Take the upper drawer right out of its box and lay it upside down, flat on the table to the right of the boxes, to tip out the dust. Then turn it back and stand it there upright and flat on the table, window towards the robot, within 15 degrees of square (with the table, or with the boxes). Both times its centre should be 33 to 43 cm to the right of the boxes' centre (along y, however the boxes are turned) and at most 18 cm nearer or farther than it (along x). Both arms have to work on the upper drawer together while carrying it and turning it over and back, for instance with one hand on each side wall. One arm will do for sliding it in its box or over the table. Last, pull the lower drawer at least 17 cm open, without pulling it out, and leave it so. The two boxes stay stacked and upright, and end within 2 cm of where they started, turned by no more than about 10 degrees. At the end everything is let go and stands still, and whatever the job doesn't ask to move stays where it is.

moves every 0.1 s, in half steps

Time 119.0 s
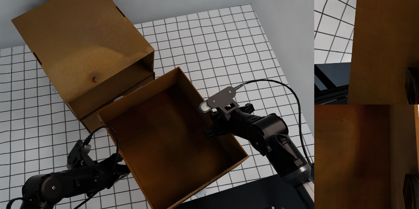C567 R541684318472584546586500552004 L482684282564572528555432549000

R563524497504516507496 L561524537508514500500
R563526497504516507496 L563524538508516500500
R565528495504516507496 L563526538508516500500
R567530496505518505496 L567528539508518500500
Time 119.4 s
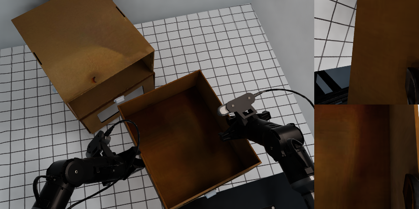C567 R554690318477584549590500543004 L492690287565573522560433544000

R540518497505512505496 L549516528508512500500
R540520495505512505496 L547518528508512500500
R549526493507514506496 L555522530509514498500
R562534490505516505496 L564528532509516498500
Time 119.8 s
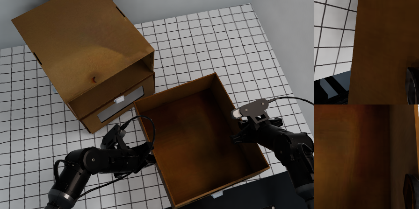C567 R563696316481584551593500536004 L499696291566573516564434539000

R543524494505512505496 L551520527509512498500
R541526491505512505496 L552522525508510500500
R547534491505516505496 L555530526508512500500
R557544487505518505496 L565538530506514499500
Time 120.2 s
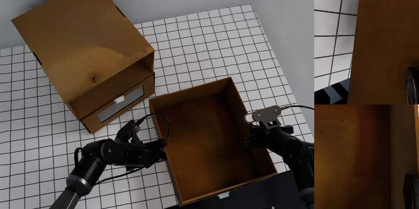C567 R573702315485584552596500528004 L507702295567573512566434535000

R542532490505514505496 L552526523506512499500
R538534489505512503496 L551530521508512500500
R538540487503514503496 L551534521508512500500
R539546485503514505496 L553538521508512500500
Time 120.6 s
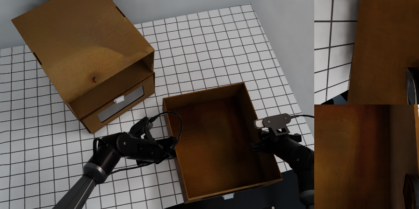C567 R581709312490584554598499520004 L514709298567574507569435531000

R532542485503514505496 L549534520506510499500
R519538488501508504496 L537530515508508500500
R506536491501506506496 L526526511508506500500
R500536492498504508496 L521522507508506500500
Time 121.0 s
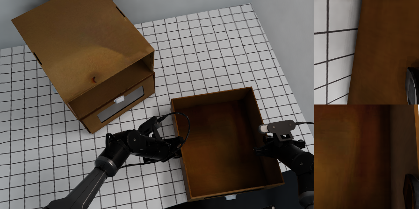C567 R586714311492583555599499516004 L518716300566575504571435528000

R496532493498504508496 L519518507506504499500
R494526492498504508497 L517514506506504499500
R494524492499502506496 L516512504506504499500
R497518495499502504496 L512510503506502499500
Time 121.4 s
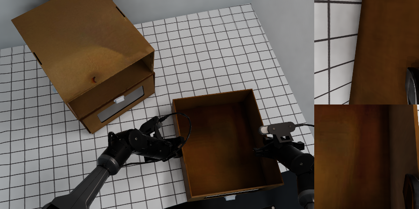C567 R586717311492583555599499514004 L519718300566575504572435526000

R500512498501504502496 L507510504
R502508499 L503508505
R502508499 L503508505
R502508499 L505508503
